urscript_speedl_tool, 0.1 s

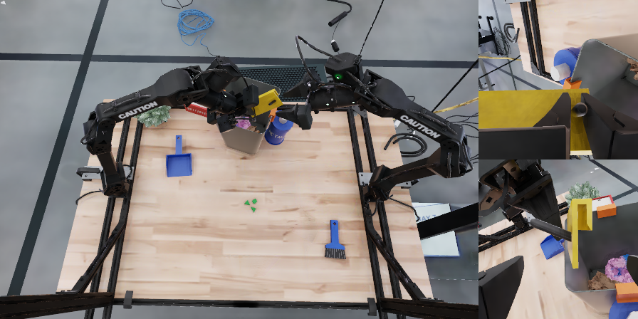R 126 671 456, -86 49 17, 33 26 91, 79. L 30 717 458, 69 71 12, -72 69 7, 7. Camera 1031, 0 92 40, 100 0 0

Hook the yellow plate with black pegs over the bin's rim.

speedl(in_tool([0.002, -0.001, -0.020, 0.00, 0.00, 0.00]), a=5) # right
rq_move(1) # right
speedl(in_tool([0.000, 0.000, 0.000, 0.00, 0.00, 0.00]), a=5) # left
rq_move(255) # left
